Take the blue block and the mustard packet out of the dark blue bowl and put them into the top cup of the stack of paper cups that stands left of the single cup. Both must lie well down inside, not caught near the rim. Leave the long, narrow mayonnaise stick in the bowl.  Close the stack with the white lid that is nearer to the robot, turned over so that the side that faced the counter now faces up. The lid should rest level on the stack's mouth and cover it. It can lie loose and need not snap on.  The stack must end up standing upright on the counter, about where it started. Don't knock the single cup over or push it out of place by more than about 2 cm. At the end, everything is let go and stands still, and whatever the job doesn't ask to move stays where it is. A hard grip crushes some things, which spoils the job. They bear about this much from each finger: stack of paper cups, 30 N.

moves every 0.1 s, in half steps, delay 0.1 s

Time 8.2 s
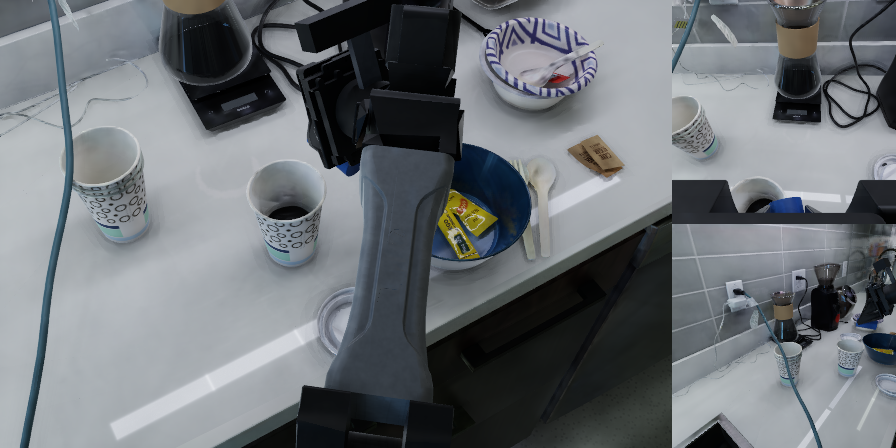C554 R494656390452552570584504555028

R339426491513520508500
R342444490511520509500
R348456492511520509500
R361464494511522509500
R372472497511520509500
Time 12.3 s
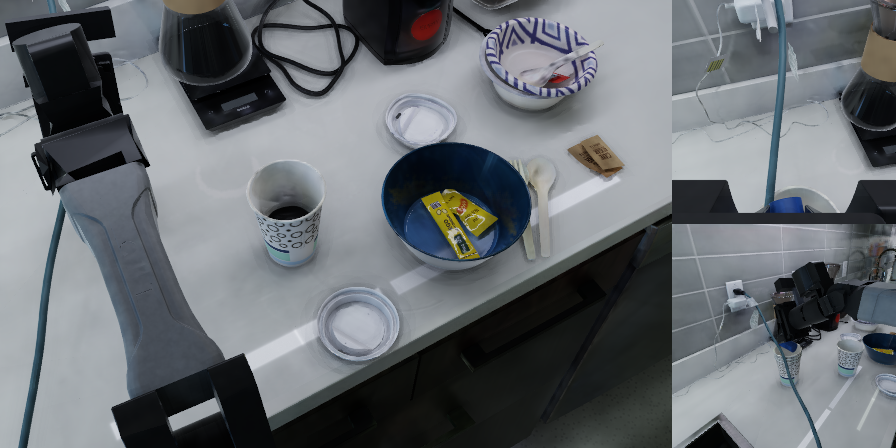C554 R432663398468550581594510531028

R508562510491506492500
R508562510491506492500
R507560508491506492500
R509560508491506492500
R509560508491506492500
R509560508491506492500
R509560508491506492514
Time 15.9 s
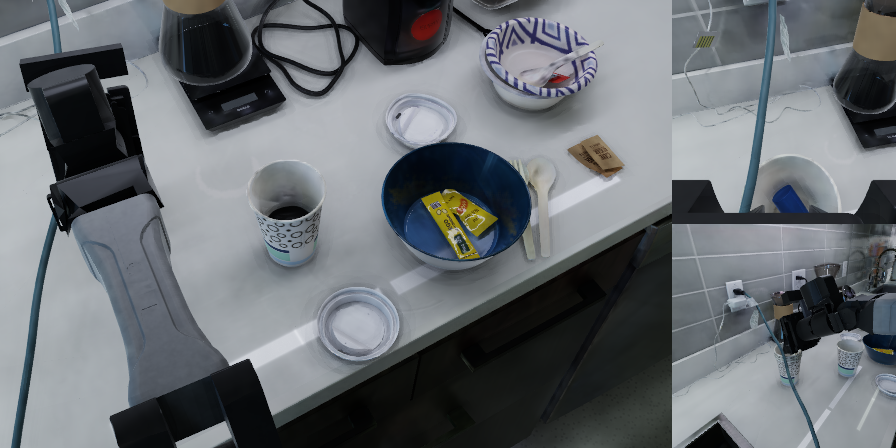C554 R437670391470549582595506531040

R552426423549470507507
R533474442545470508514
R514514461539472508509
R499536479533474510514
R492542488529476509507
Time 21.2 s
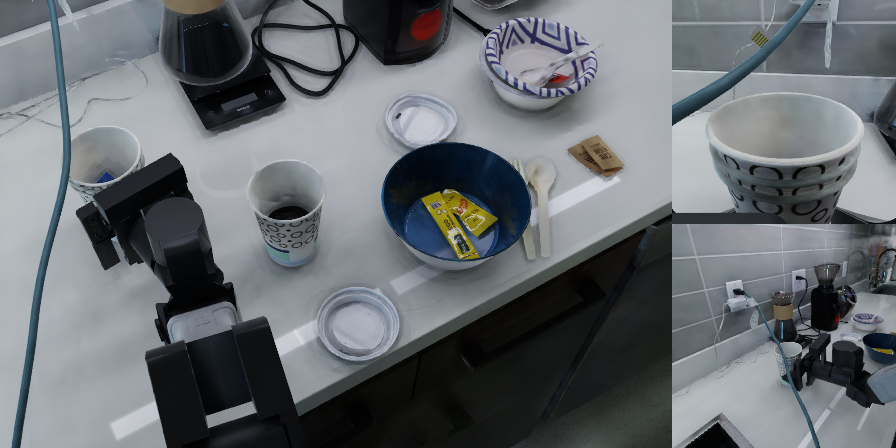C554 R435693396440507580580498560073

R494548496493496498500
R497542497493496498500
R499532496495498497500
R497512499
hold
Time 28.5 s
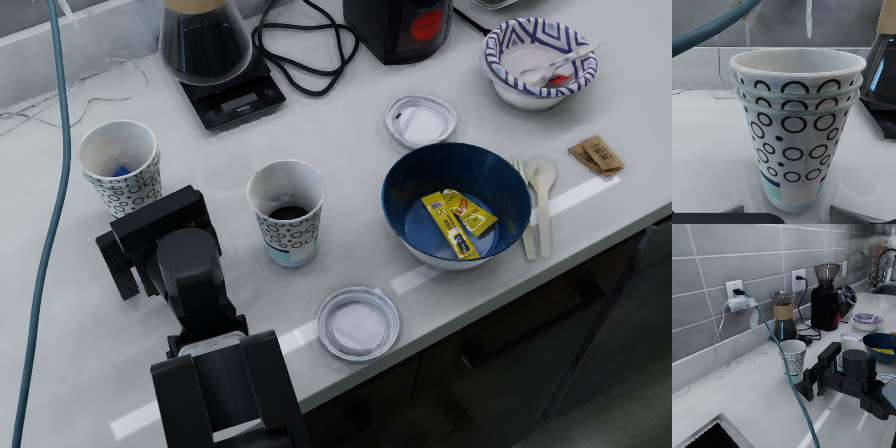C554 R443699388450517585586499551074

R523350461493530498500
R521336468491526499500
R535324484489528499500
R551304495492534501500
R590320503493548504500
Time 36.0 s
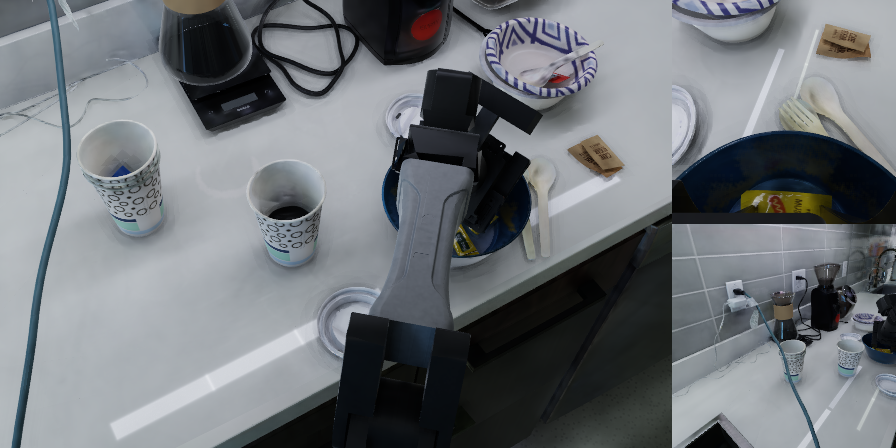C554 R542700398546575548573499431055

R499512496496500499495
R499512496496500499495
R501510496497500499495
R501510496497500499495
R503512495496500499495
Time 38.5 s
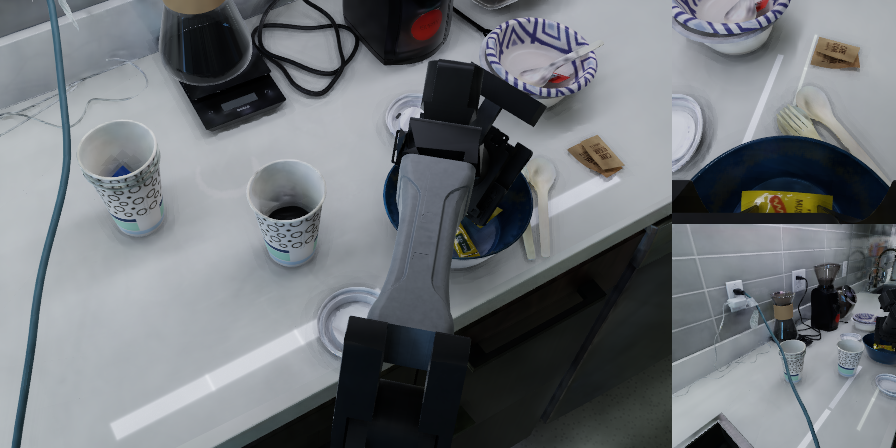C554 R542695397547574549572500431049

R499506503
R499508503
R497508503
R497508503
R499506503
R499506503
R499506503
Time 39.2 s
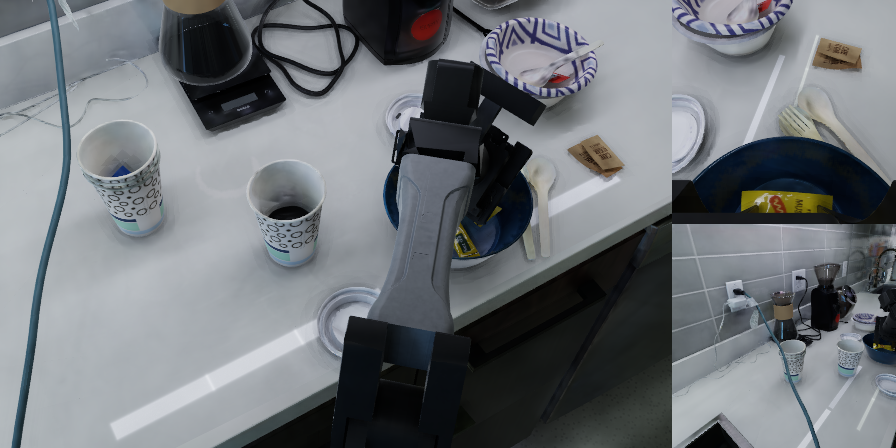C554 R542695398546574549573500431049

R501506502
R501506502
R501484502504502499500
R501460502508502497500
R502422499516502497500
R501386497523502494500
R491344492529500492500
R480318484533496493500
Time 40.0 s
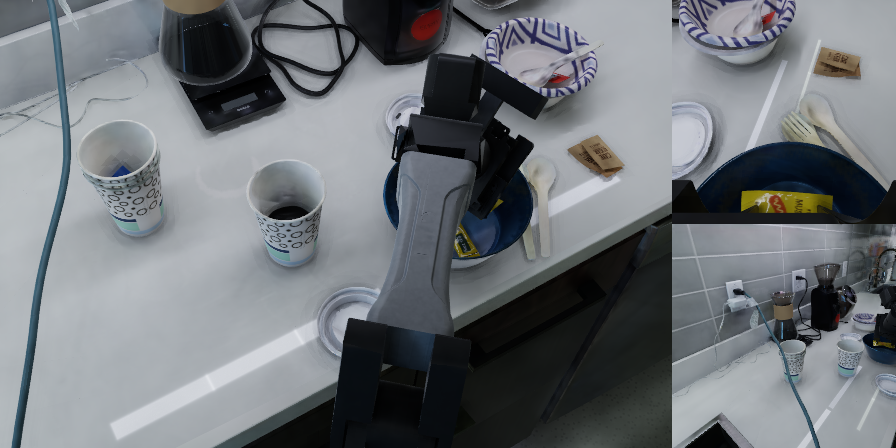C554 R542690399547571553573503432049

R446332478529486492500
R409362476521474493500
R364410478508458493500
R338446483502450493500
R327468482497444492500
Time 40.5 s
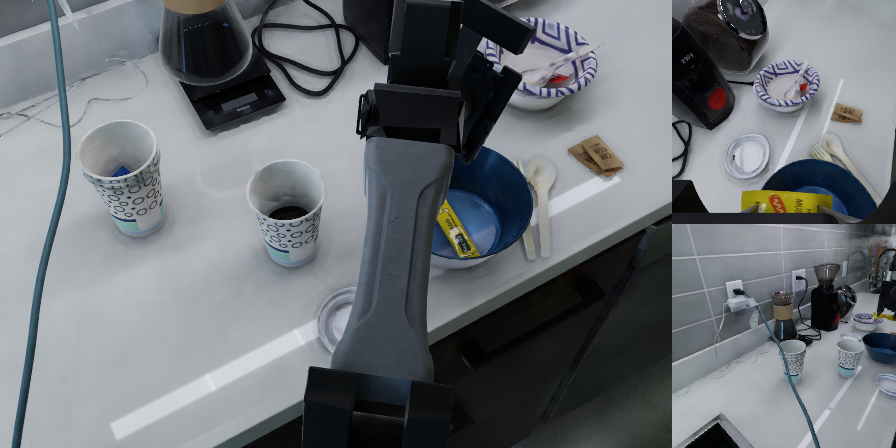C554 R529659397542556571582511443049

R329472480497444491500
R332472477499444490500
R334472476501444491500
R333480474503442490500
R333490474504442492500
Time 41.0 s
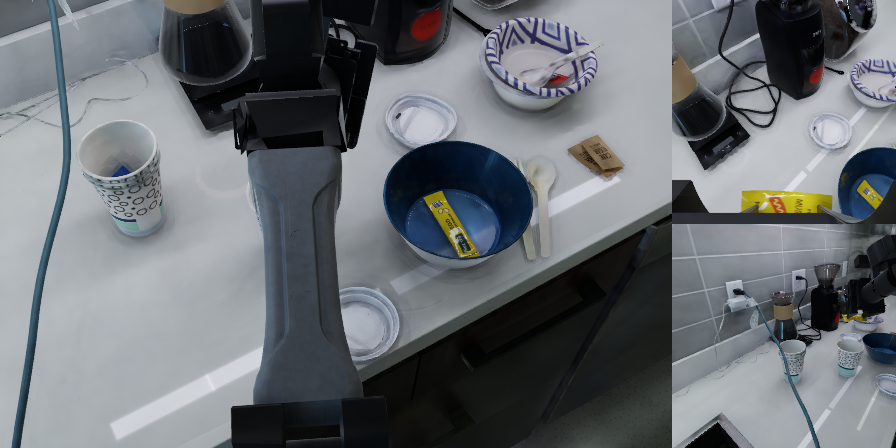C554 R493654396515554583597506478049

R334502472503442490500
R338508470501444491500
R351512472501448491500
R363514477504452492500
R389520483502460493500
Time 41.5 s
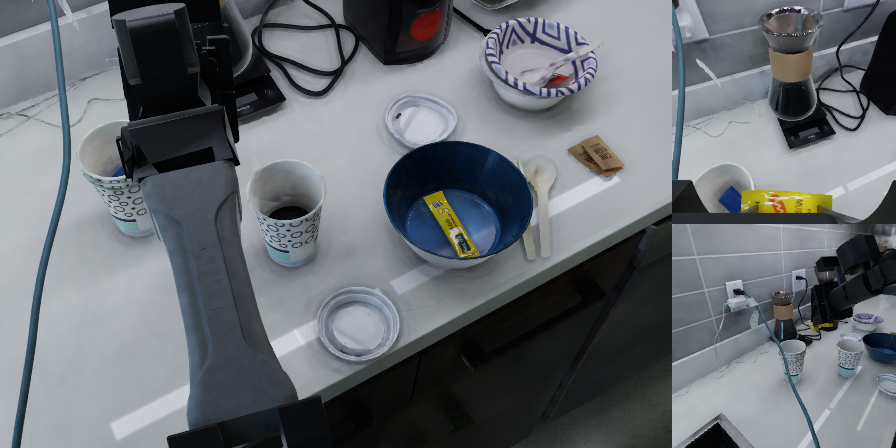C554 R459652393485550585599502516049

R407532487497466492500
R432538493496476493500
R447536499496482495500
R466530501497488497500
R478520503499494496500
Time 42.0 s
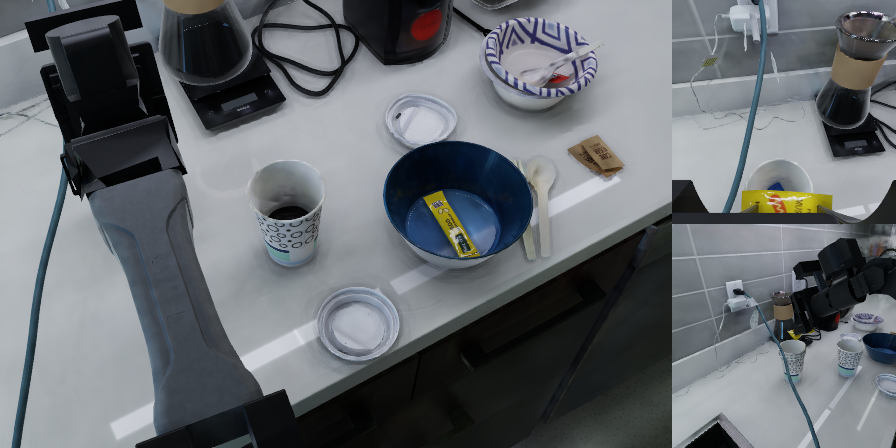C554 R444654390471550582594500534049

R487516504
R489516504
R491518503
R491520503
R492520503
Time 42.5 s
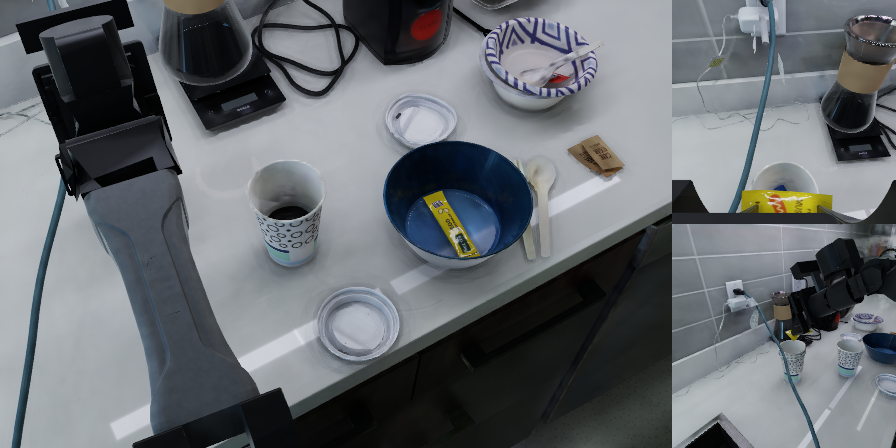C554 R443654391469549581593499536049

R496514501
hold
hold
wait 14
R498504511
R495510523498500501500
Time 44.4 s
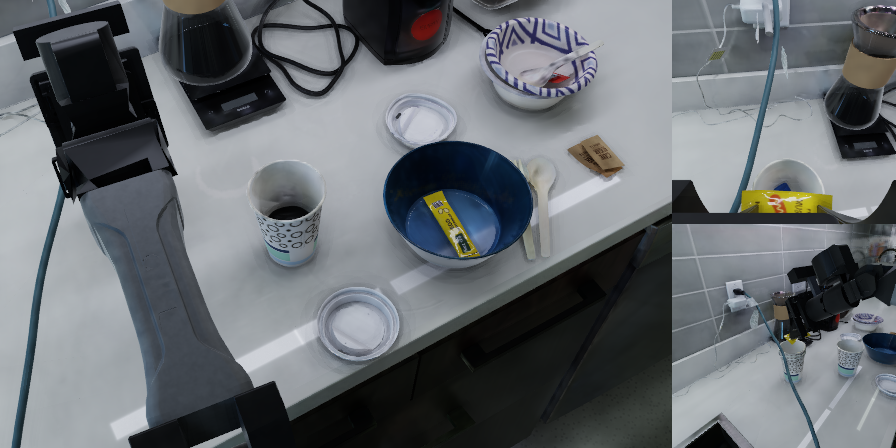C554 R441656391469551581593499537049

R492522532496500499500
R489542537493500498500
R493560530489500498500
R496564525488500496500
R499558515489500498500
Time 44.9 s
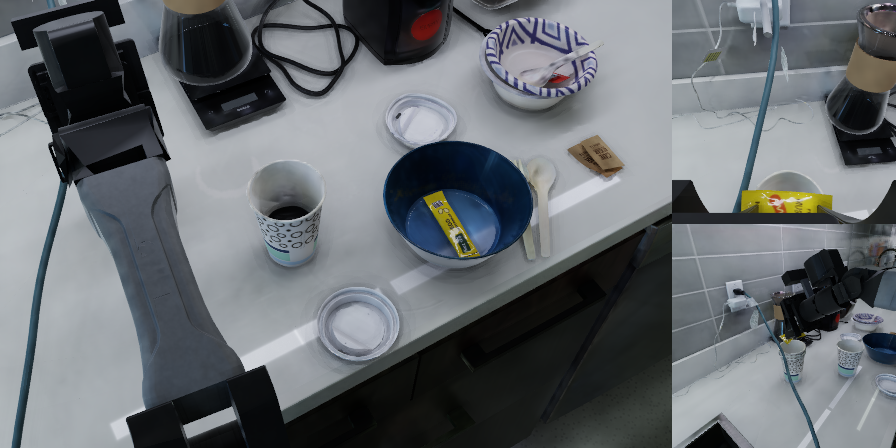C554 R440660396470552579593499537049

R499548515493500498500
R499538511493500498500
R499538511493500498500
R501536510
R503532508
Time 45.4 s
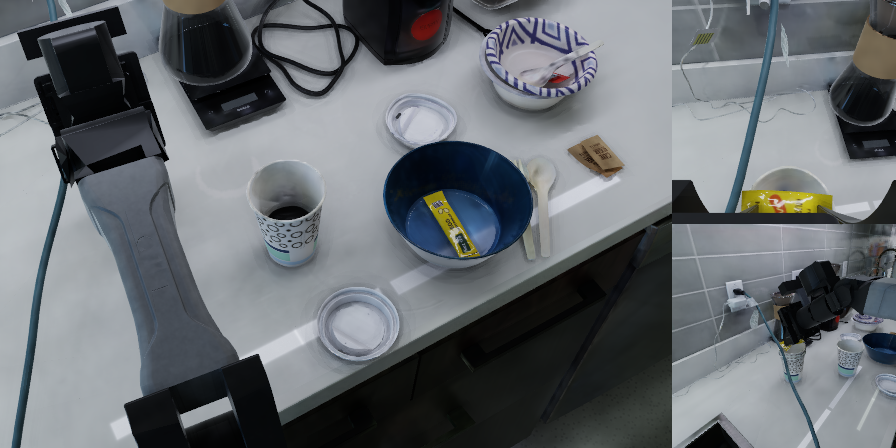C554 R439665397470556578593498537049

R503526508
R502524506
R504524505
R502524506
R502524506496500499514
R502524506496500499508
R501520504
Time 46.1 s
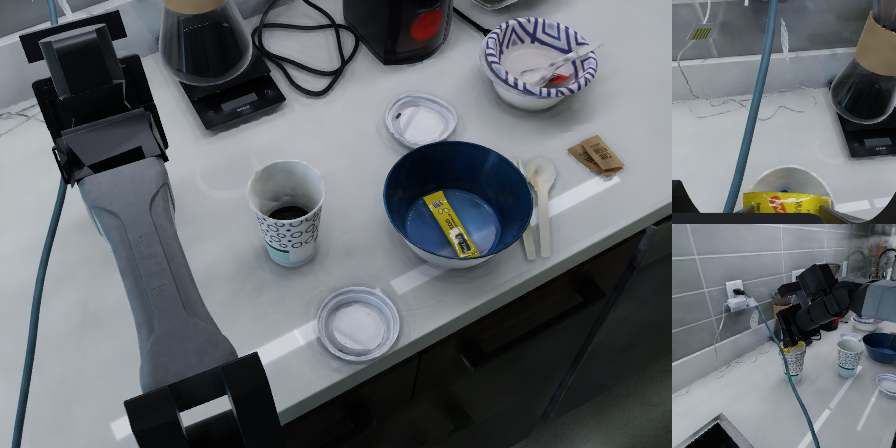C554 R439667397471557577593498537058

R499510503
R500508500
hold
hold
R499496498
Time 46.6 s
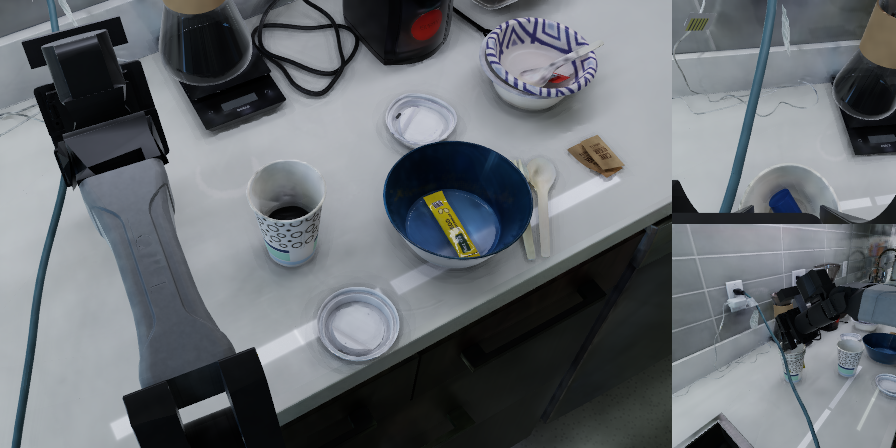C554 R439669397471558576593499537057

R499496498
R500496500
hold
R500496500
R500496500
R500496500
R500496500
R500496500
R500494500
R500496500
R500494500
R500496500
R500496500
R500496500
R500496500
R500496500
R500496500
R500496500
R500496500
R500496500
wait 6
R501482497503500501500
R501468496505500503500
R502454493508500504500
R504442492510500505500
R507430489513500506500
R506418485515500506500
R510412480515502508500
R514418474512506511500
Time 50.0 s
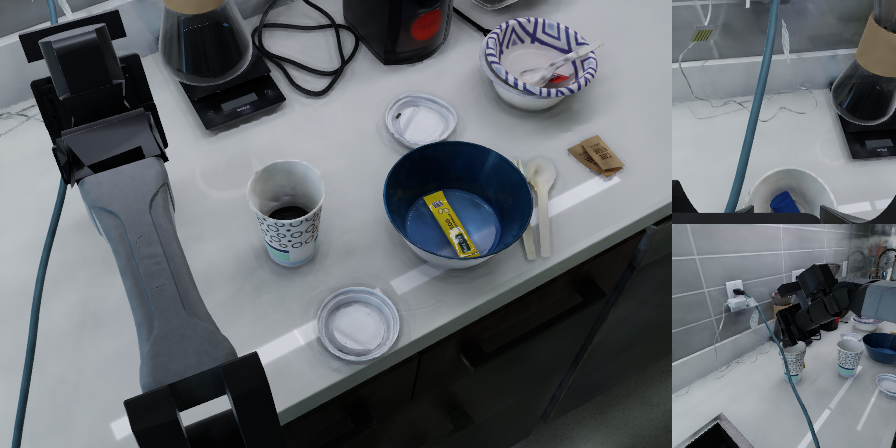C554 R439665397470555578593499537057

R519442464507512515500
R523468456500518519500
R533490447492528526507
R541500440487536532507
R557506424487548542509
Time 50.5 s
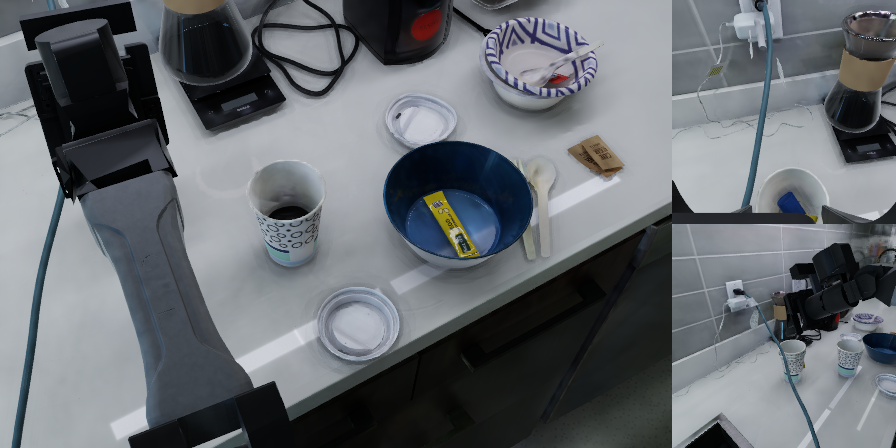C554 R441655391470547583595507530062

R570506413488558553505
R593518399489570567507
R610528393492578577500
R625550390493584585500
R630566393495586590500
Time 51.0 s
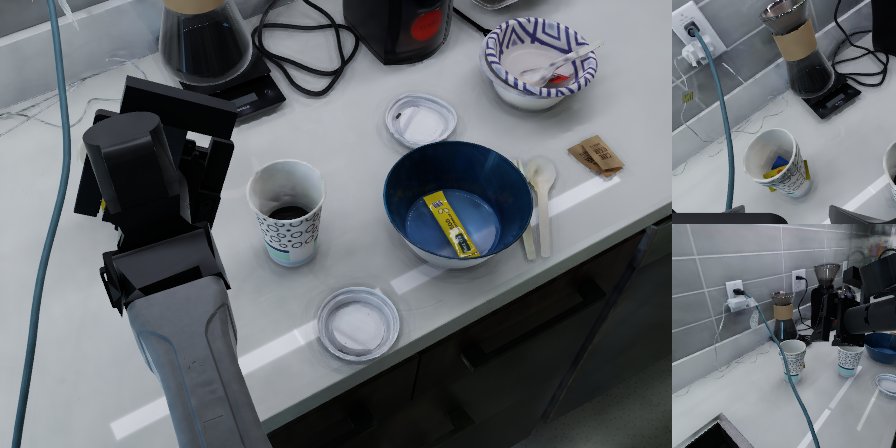C554 R455658372484542590591542496073

R634578396498586594500
R632582398500586595500
R626580405501582590500
R622576410504580587500
R610568420508572580500
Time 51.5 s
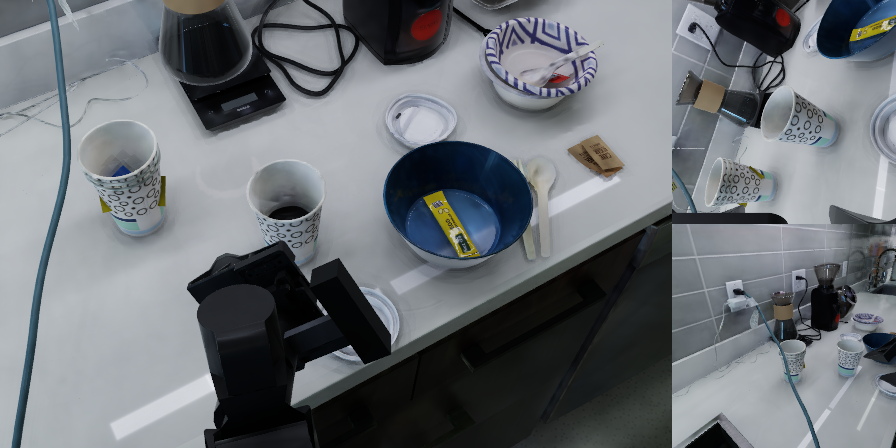C554 R480671351510539592544581461073

R601564426508566573500
R586562448505554559500
R575564466504544549500
R556566496503530533500
R538572512499516522500
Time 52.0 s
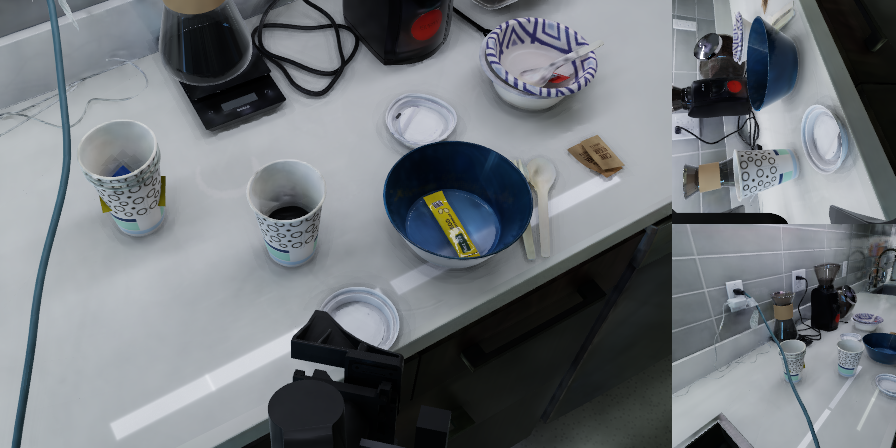C554 R498679342529539587495592460073

R518574517492506513500
R511574507486502509500
R504558499487500506500
R504546492491500505500
R502536489493500504500
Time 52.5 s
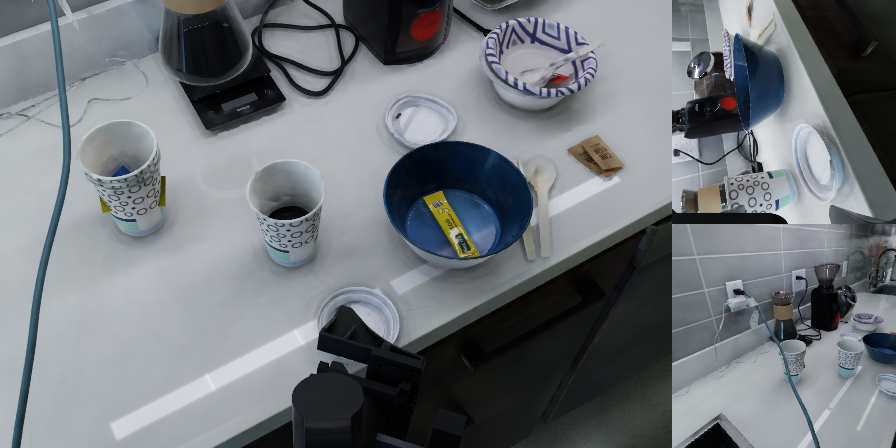C554 R502685347531540586488592462073

R502534487493500504500
R501536485491500503500
R501536485491500503500
R501536485491500503500
R502532487492500503500
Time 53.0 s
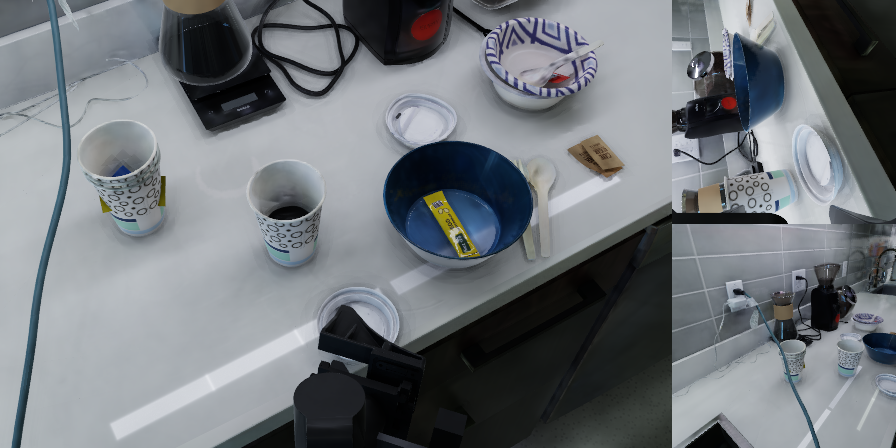C554 R502686347531540586488591461073

R501522491495500504500
R501508496
hold
hold
hold
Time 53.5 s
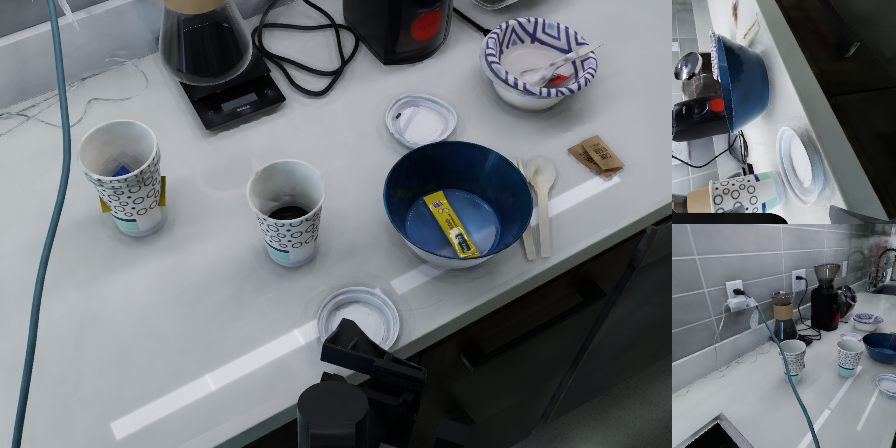C554 R502690345530544585486590459073

hold
R501504504
R502508506
R502510506
R502514506
R503512509
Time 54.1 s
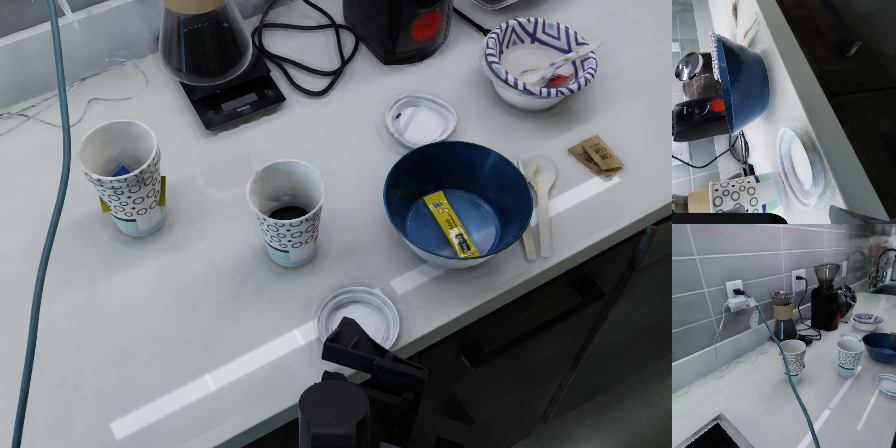C554 R502690346530543585486590459073

R503510509
R504508511
R503502516
R504500518
R505494520
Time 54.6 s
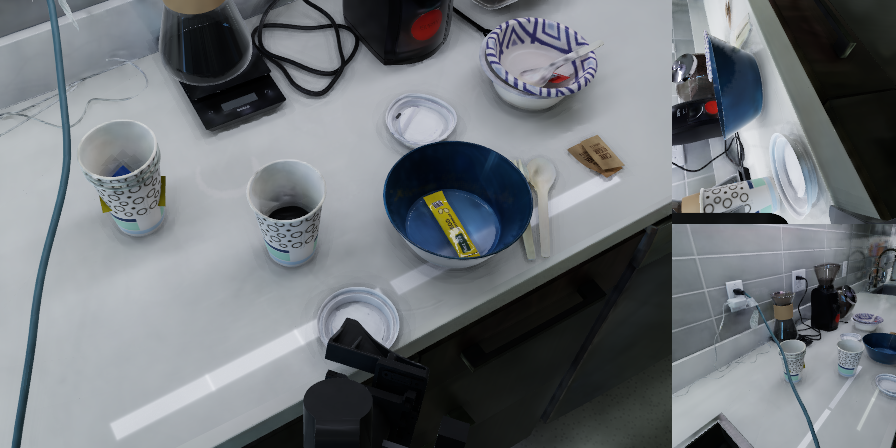C554 R503693347530544585485590459072

R506494523
R504494524
R505494526
R505494526
R506494523
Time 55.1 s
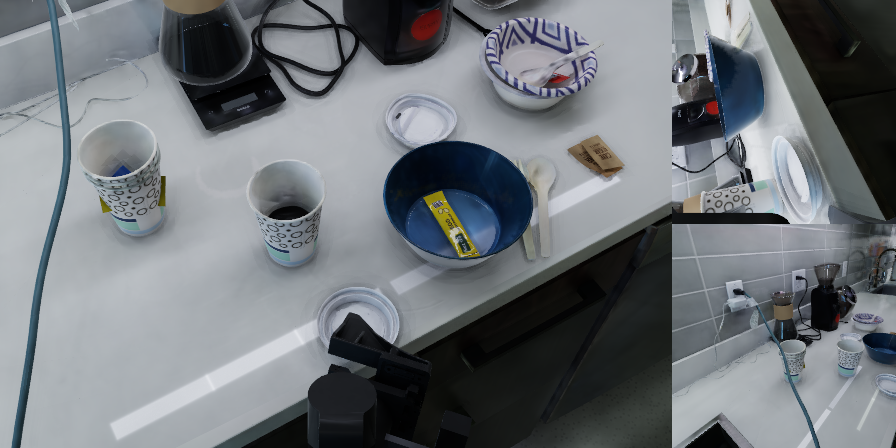C554 R504693349530544585485590459072

R505494520
R504494518
R501494516
R501492516
R503494514
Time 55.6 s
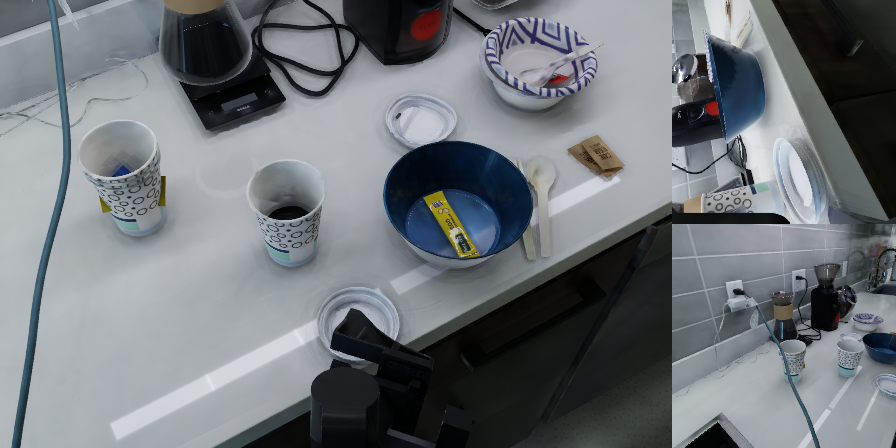C554 R504693350530544585484590459072

R503494514
R501494510
R501494508
R501494504
R501494502
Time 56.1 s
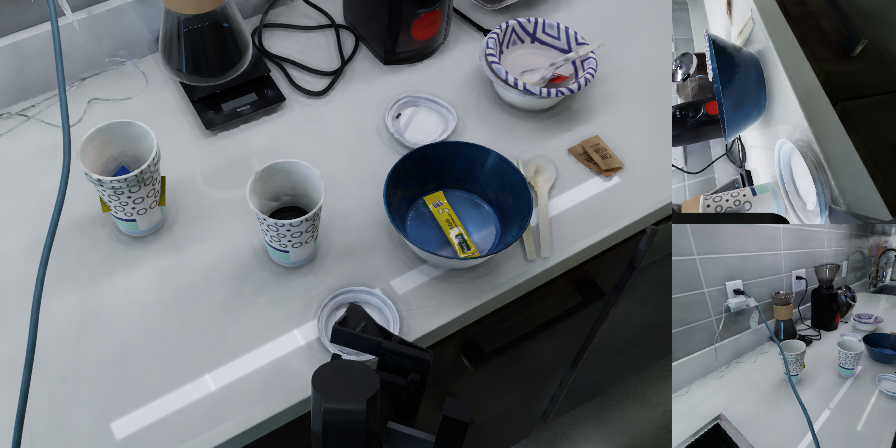C554 R504693352530544585485590459072

R501494502
R499494503
R501494502
R500494500
R500496500
R500494500
R500494500
R500494500
R500494500
R500494500
R500496500
R500496500
R500496500
R500496500
hold
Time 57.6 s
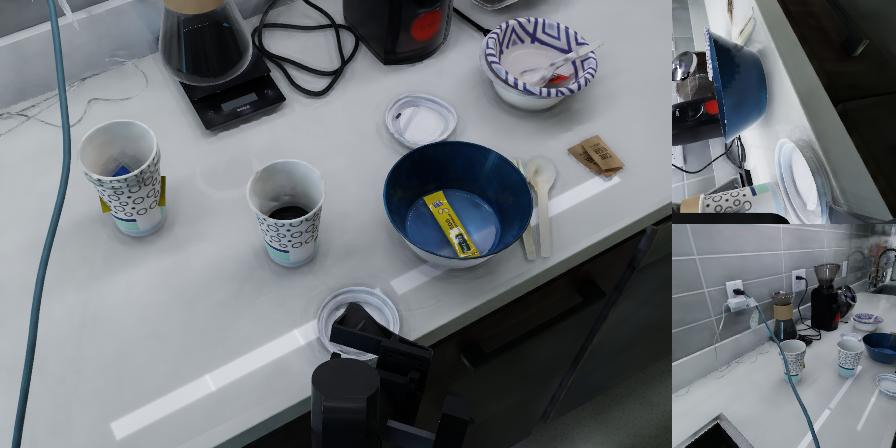C554 R504693352530544585486590458072

hold
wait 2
R501500502499500498496
hold
R501500502500500500495
hold
